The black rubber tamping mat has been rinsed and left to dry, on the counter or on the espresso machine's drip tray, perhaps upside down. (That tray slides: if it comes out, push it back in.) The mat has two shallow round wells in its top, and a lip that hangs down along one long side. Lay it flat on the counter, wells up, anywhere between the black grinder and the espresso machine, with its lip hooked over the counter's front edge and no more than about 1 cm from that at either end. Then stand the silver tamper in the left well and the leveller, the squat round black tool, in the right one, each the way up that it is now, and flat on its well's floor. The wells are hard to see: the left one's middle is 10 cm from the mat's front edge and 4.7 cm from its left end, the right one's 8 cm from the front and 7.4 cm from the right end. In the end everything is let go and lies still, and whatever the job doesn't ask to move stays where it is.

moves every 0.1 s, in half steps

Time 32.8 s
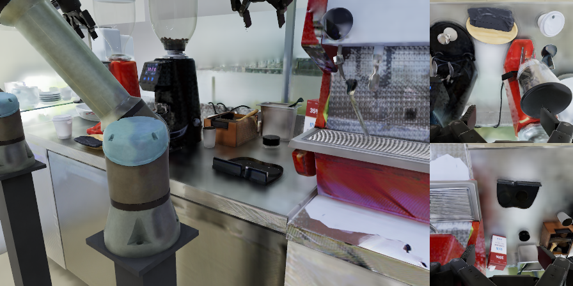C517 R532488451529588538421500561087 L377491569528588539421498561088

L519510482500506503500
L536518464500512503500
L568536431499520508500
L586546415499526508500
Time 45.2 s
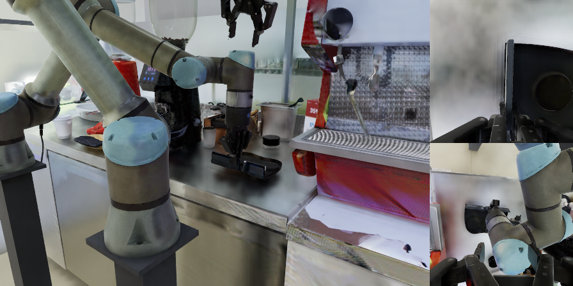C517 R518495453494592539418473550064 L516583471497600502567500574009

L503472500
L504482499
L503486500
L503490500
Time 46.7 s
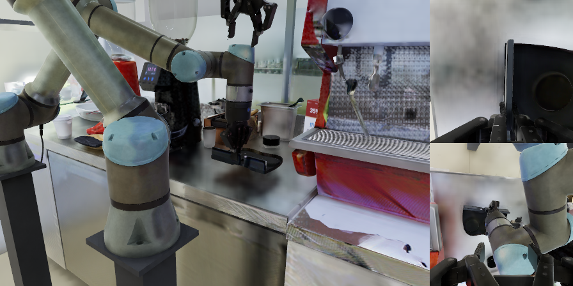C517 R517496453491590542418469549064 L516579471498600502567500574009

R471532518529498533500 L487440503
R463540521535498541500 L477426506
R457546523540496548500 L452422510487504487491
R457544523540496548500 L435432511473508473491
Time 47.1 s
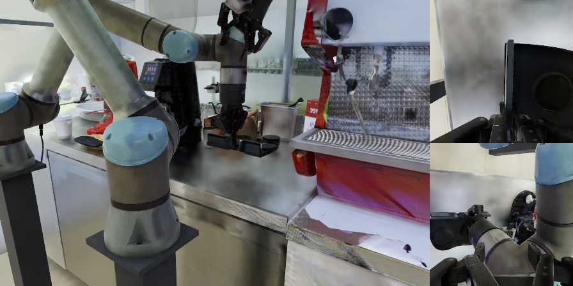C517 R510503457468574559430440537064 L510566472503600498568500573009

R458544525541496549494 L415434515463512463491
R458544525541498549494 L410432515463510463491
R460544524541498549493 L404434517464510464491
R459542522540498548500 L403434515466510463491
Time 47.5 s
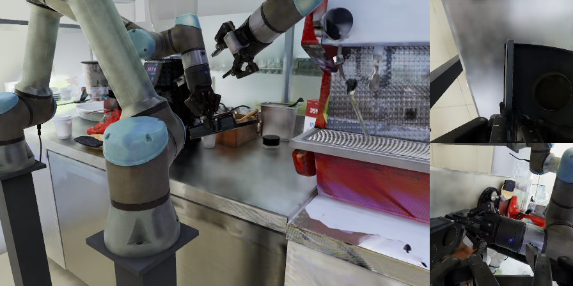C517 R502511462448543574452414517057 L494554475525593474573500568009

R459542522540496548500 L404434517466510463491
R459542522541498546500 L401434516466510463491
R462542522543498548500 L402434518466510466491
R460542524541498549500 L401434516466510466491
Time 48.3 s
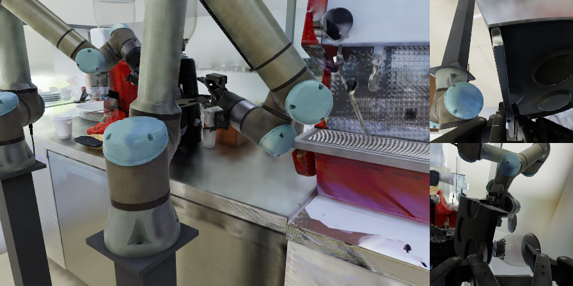C517 R488526470441470575508405469056 L458530481555554436579492561010

R488514507512498516500 L419446513472508471489
R495504504506498508500 L437458511478508479490
L471478505489504489491
L487492503495502497491
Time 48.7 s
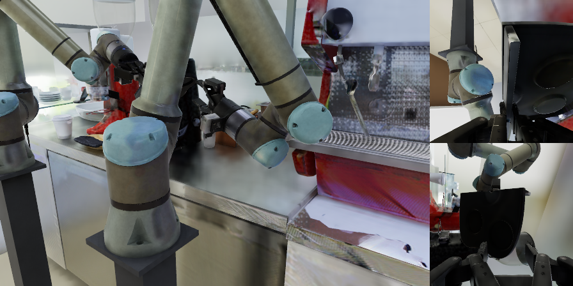C517 R487527470442464573514407465056 L448522483558538428580489559009

hold
L499504498
hold
hold
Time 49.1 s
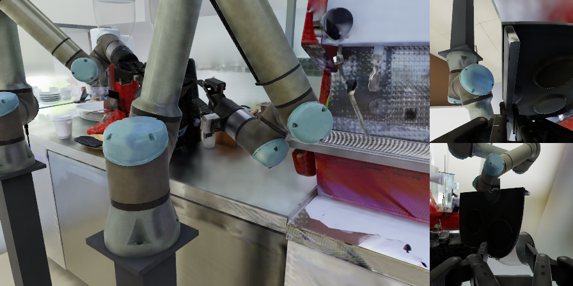C517 R487527470442464573514407465056 L448523483558538428580490559009

hold
hold
R499498496492496509500 L504496499501492507491
R499494493486492518500 L510490500498482514491
R499488488474482535500 L516480500497468525491
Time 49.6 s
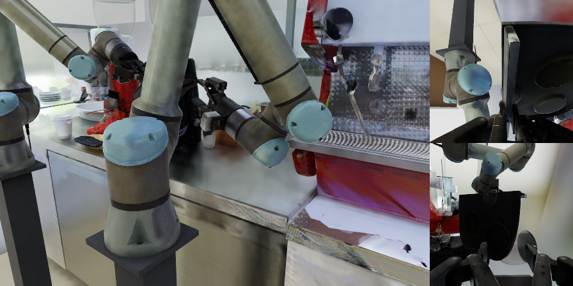C517 R487526469442464573522407471057 L449522483560542432576495564009

R499484486469476547500 L520476500496458534491
R499484486462472555500 L522472498490454539491
R500486484461474554500 L522470498486454537491
R499492488461474554500 L523470500479456534491
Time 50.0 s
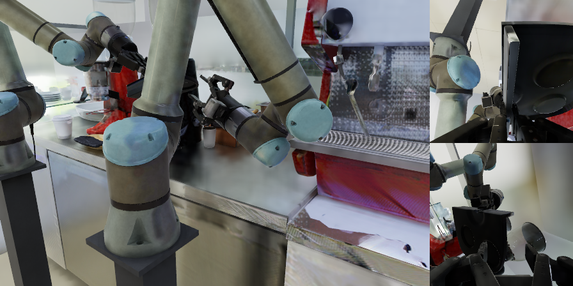C517 R487524467442462572550414494057 L452518483566551445557513581009

R497498490461474554500 L522468498475456533491
R493508495462474555500 L524468499469456529491
R493514498463474554500 L523468497466456524491
R492522503463474554500 L523468497463456521491
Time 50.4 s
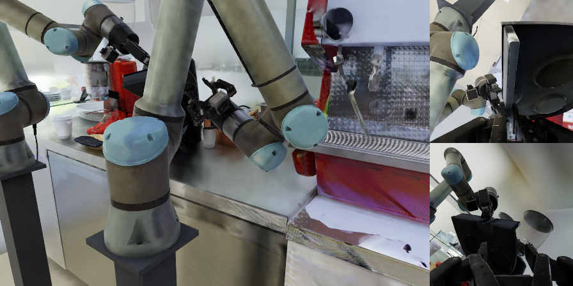C517 R486525466444459572577442527057 L457513482570556455525540588009

R494528505463472554500 L523466497461456518491
R491534507461472554500 L524464499459456512491
R491536507461472554500 L524462499458458508491
R491530507468478543500 L524462499457458503491
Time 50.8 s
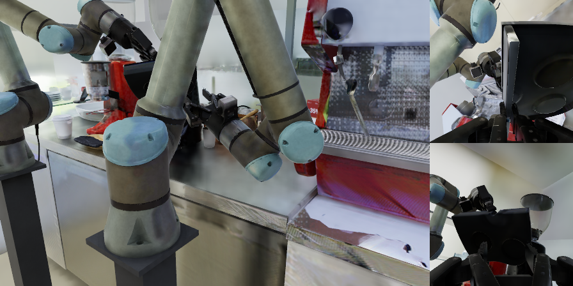C517 R485531467445458572583478551057 L461507482577550461498563578009

R493524508476484534500 L526464497457458500491
R497512505488492517500 L529462498458456495491
R497506502495496509500 L530460499458454492491
L524466502467462490491
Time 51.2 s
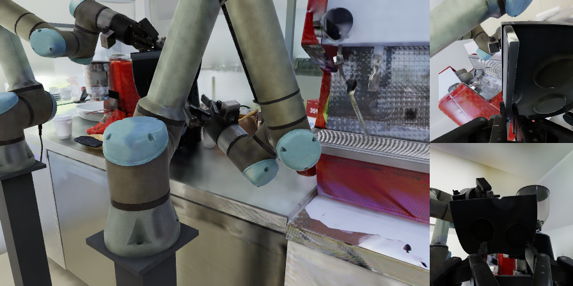C517 R484533468446458573582492556057 L466500482588539472481581555009

L518472501474470493491
L508486501488486494491
L504494499494494499491
hold
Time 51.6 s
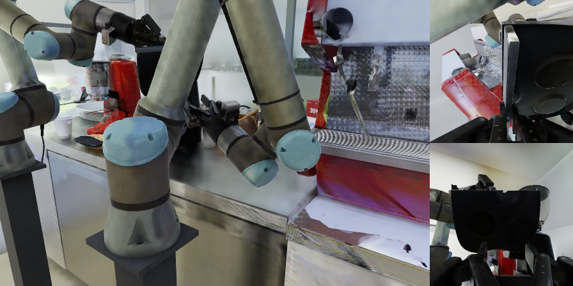C517 R484533468446458573582492556057 L468497482591534478479586546009

hold
L500494500
L500494500
L500496500
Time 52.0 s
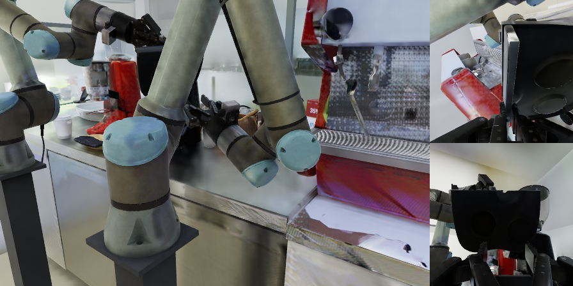C517 R484533468446458573582492557057 L468497482591535478478586546009

hold
hold
R490486513
R480474526
R461452551
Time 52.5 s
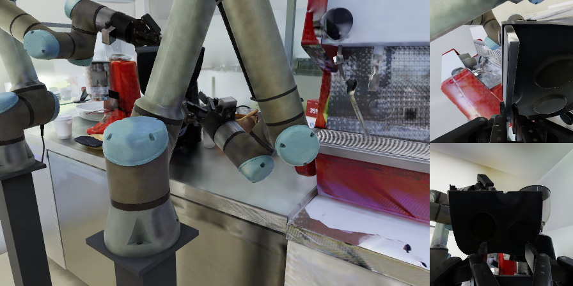C517 R482530471446457573582493557057 L468497482591535478478586546009

R451442567503500500500
R449442568
R456452557
R471470538
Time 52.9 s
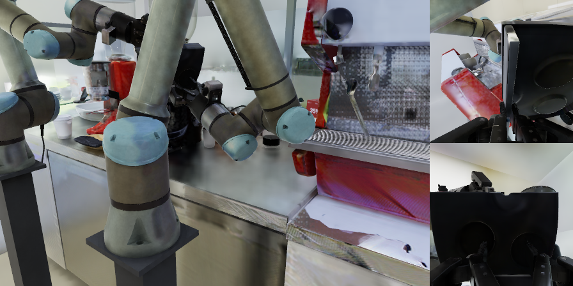C517 R474521481446456572582493557057 L468497482591535478478586546009

R478480527
R493492513
R498496507
hold
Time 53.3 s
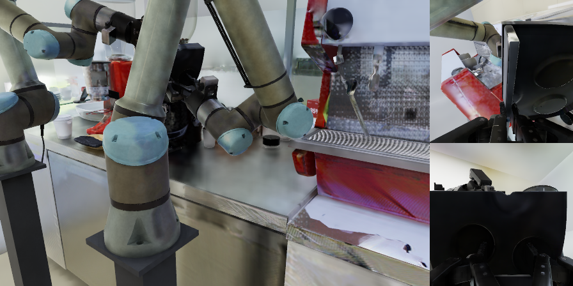C517 R471519484446456572582492557057 L468497482591535478478586546009

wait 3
R500500503
R501500504
R499500506
R501498504
R498498504
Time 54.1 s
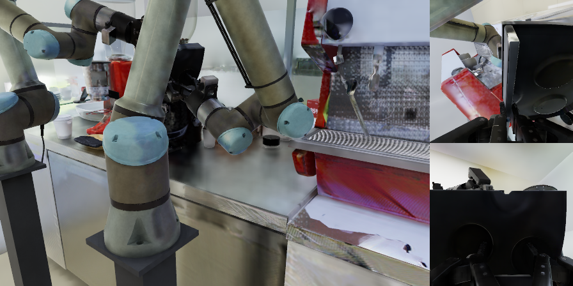C517 R471518485446456572582492557057 L468497482591535478478586546009

hold
R497498502
hold
R497498502
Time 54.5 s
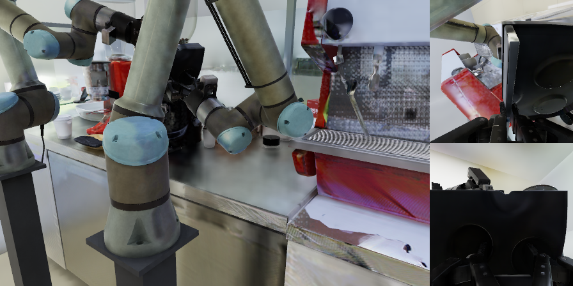C517 R471518486446456572582492557057 L468497482591535478478586546009

R497498502
R498498504
R498498504
hold
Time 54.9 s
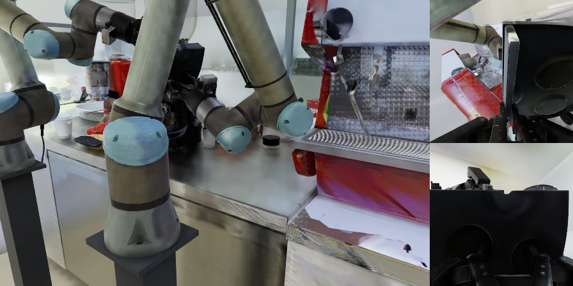C517 R470518486446456572582492557057 L468497482591535478478586546009

R497498502
hold
R497498502
R498498504
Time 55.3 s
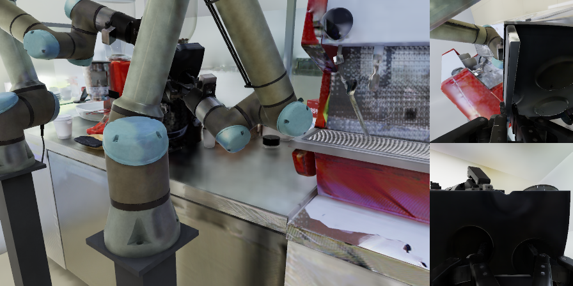C517 R470518487446456572582492557057 L468497482591535478478586546009

R498498504
hold
R498498501
R497498502
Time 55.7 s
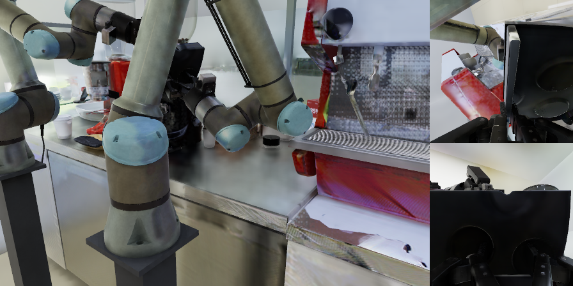C517 R470517487446456572582492557057 L468497482591535478478586546009

hold
R500500500
R500500500
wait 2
R499502498
R498504497
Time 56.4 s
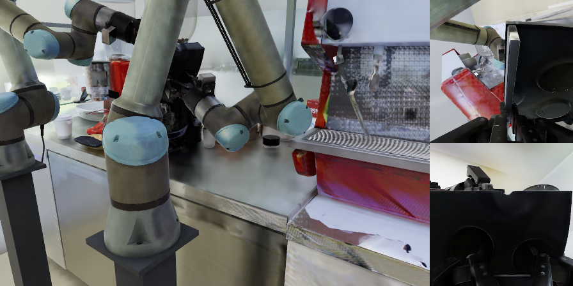C517 R469517487446456572582492557057 L468497482591535478478586546009

R498504497500500500460
R499502498500500500460
R500502500500500500460
R500500500500500500460
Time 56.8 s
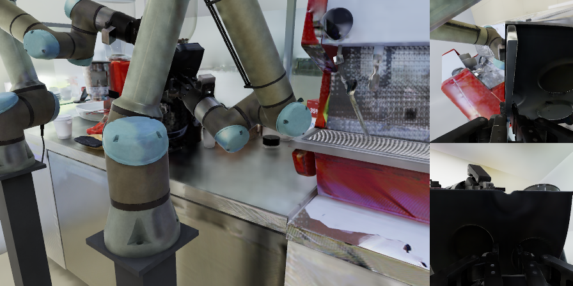C517 R469518487446457572582492557023 L468497481591535478478586546009

R500500500500500500476
R500500500500500500476
R500500500500500500476
hold
L501500502500500500523
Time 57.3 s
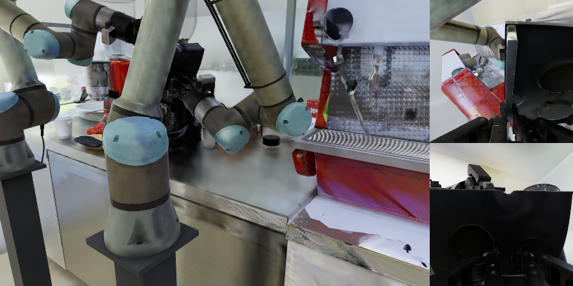C517 R469518487446456572582492557023 L468497481591535478478586546009

L501500502500500500523
L501500502500500500523
L500498500502500499512
L480486513
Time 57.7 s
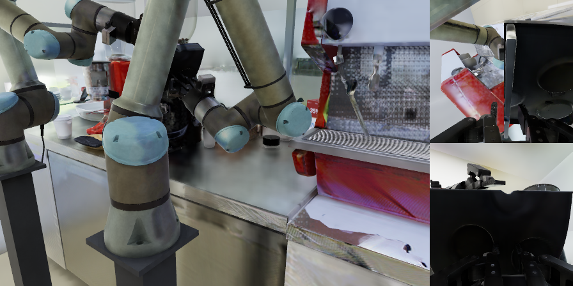C517 R469518487446457572582492557023 L468497482591535478478586547032

L463474527
R505508491500496490490 L428480554505502506508
R512516480498490478490 L410496570509502511508
R521538468498482458490 L408546577520506522513
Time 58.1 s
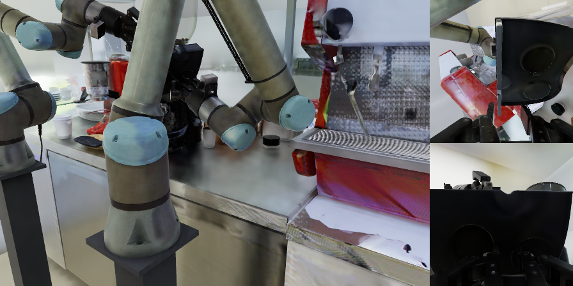C517 R470520485440462570579485560023 L455495492589540479475583550040

R522554463498478446490 L425588569529506531506
R516556472498476438490 L436618565534508537511
R508544484495478438490 L438618564534508537506
R502540493495478438490 L438618564533508535510
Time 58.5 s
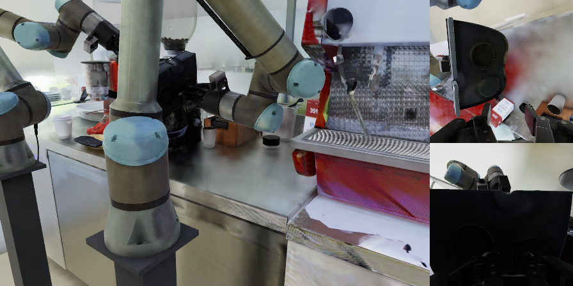C517 R473529480421490560559460571023 L443514504577562485462564567051

R499542496495478438490 L437618562534508537505
R500548497495476438490 L437620562533508535511
R499548498495476438490 L438620564534510537506
R499552498495476438490 L436620565533508535511
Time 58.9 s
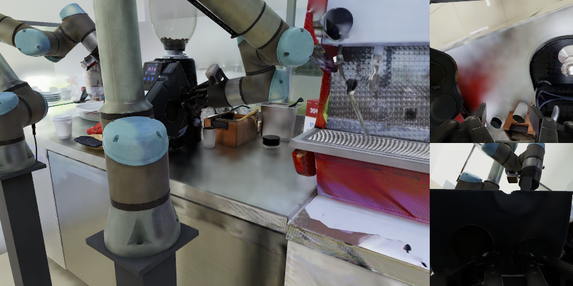C517 R473538480415525547528445579023 L432536515561580497455538581062

R498552497496478440490 L436618565534508537505
R499552496496478440490 L435620563533508535508
R498550494496476440490 L436620565534508537500
R501548494496474440490 L447598552528506529500
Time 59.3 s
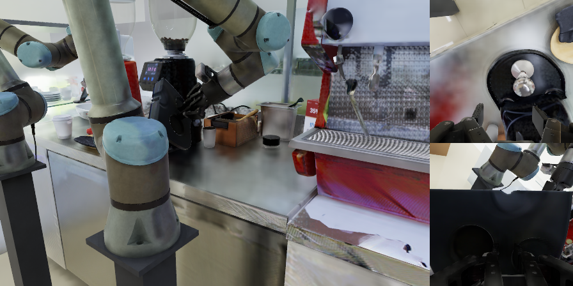C517 R473548479426558534494443582023 L421557527542590512453510588070

R501546494496472440490 L458574540521506524500
R501546494497472441490 L479538519510504513500
R499544493497472441490 L492518509504502505500
R501546492497472441490
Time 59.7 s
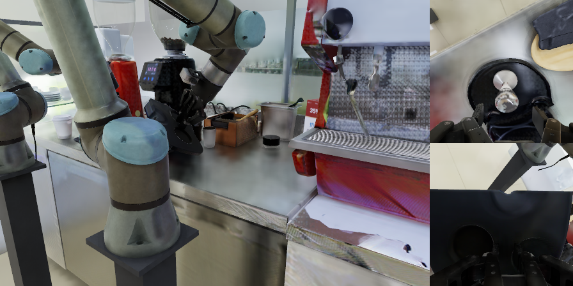C517 R473556477448583521459454579023 L418563530535592518455500589070

R501544492496472440490
R501546492496472440490
R501544492497472441490
R502546493497472441490
